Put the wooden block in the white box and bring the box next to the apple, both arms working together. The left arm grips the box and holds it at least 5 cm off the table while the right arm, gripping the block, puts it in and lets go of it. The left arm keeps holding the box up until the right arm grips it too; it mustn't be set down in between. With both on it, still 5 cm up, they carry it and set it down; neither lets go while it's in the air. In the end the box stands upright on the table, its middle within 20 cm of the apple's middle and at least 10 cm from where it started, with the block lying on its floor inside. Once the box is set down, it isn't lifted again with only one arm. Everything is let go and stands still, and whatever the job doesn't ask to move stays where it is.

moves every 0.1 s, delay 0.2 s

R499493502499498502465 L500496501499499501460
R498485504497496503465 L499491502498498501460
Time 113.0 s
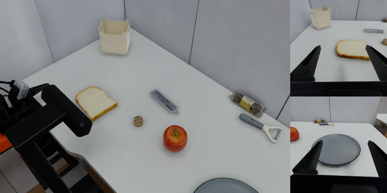C549 R540672292571494570570499429095 L427678413571504571571498429094

R498469512494491506480 L498482506495496502460
R498459518491488509500 L498477508493495503476
R501451532488485510500 L502469514491494504489
R504448542486484511500 L505465519489492505500
R507454553485484510500 L510465526488492507500
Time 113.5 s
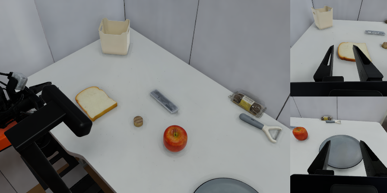C549 R539660297561508579579499439061 L426671415567511573574495433039

R507460559486484509500 L513467532487490508500
R499473568486482508500 L522471535486494508500
R502480568486486506500 L522475541486491508500
R493491571486485505500 L515483552487485508500
R490497571487486505500 L525488548487492507500
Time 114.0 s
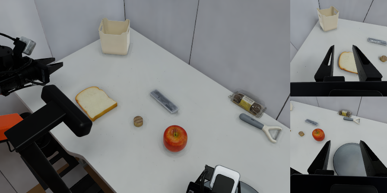C549 R541642324536536586592500461061 L431654427556529578582490444038

R484506570487487504500 L525495550487491506500
R481512569487488503500 L524499552488490507500
R476519566487488502500 L523506552489491507500
R473523563488488502500 L523510553489491506500
R468529558489488501500 L520516553489491506500
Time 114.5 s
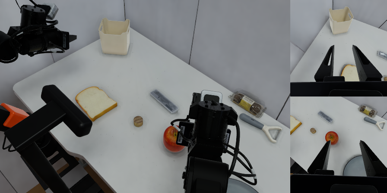C549 R534643357514558581598501483061 L440647449540547579591488461038

R465532555489489501500 L519519553490491506500
R461537550489489500500 L517525552491491506500
R460540546490490500500 L516528550491492506500
R458544540490490500500 L513531546491492506500
R457545536490490499500 L511532544492492505500
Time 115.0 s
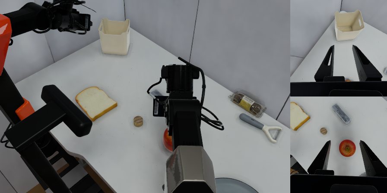C549 R517658383499572569600501501061 L448652472525561575596491475038

R460543528491491499500 L509529536493494504500
R463539522492492499500 L506526529494495504500
R474528514495495499500 L503519521496496503500
R481519510497496499500 L502514516497497502500
R491508505 L500508509
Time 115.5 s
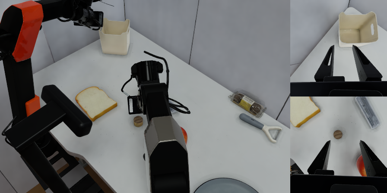C549 R497680397491583555599501516061 L452665490514570570599495486038

R496502503 L499503505
L498500502
L498498502
L498498502
L499499501
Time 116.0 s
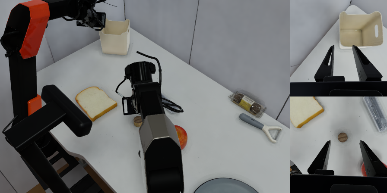C549 R495682398490583554599500517061 L453667491512572568599496487038

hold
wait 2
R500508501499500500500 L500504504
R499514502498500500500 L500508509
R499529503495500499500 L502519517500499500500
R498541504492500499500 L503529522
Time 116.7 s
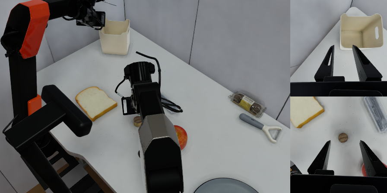C549 R495683399490584554599500517061 L452667493512571570599495488038

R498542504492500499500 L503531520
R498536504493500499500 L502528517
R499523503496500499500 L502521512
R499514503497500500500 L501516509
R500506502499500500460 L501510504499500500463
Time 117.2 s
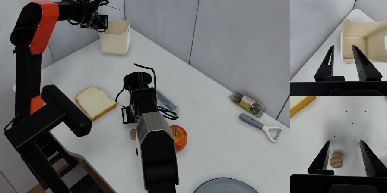C549 R494700400492589544598500517061 L453676502511570570599495489038

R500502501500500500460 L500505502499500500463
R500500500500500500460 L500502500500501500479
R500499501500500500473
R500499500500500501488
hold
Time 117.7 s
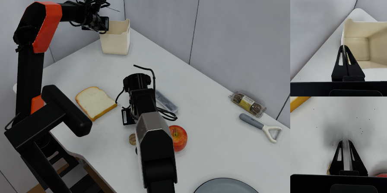C549 R494702401493590542598500517000 L453679503511571570599495489002

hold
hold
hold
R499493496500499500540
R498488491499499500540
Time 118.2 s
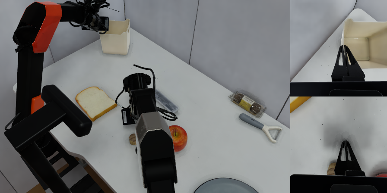C549 R494702401492590542598500517000 L453679503511571570599495489002

R496476478498498499540
R493468469497498499528
R492462463497497499515
R494463463497497499505
R497475471497498499500
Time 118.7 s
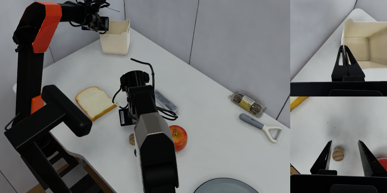C549 R492690390492592539598500521059 L453679503511571570599495489002

R499484480
R500495489
R500500495
R500502498
R500502499
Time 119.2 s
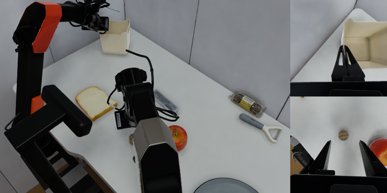C549 R491682381491592538597500522059 L453679503511571570599495489002

hold
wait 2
R500508500498500500500
R500514500
R500528501497500500500
R500538501496500499500
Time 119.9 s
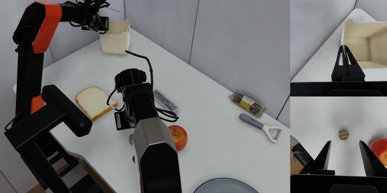C549 R491684381492593536597500522059 L453679503511571570599495489002

R500538501495500499500
R500533501496500499500
R500523502498500500500
R500516501
R500507501499500500460
